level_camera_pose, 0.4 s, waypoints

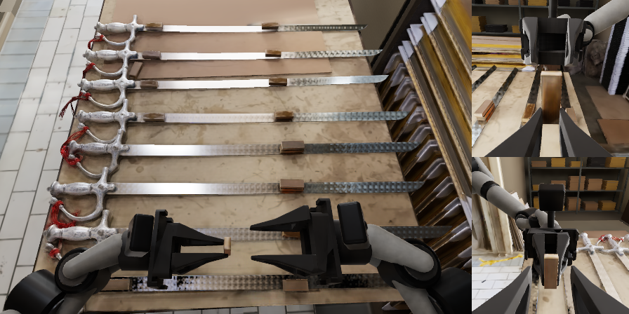R 33 394 75, -100 -2 -1, -1 -1 100, 35. L -21 438 74, 100 -1 1, 1 -1 -100, 15. Camera 552, 0 89 45, 100 0 0
R508599269400498499499499600035 L495610269600499501501499400015

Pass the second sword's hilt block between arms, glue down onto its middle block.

R507600269400498499499500600036 L495610269600498501501499400008
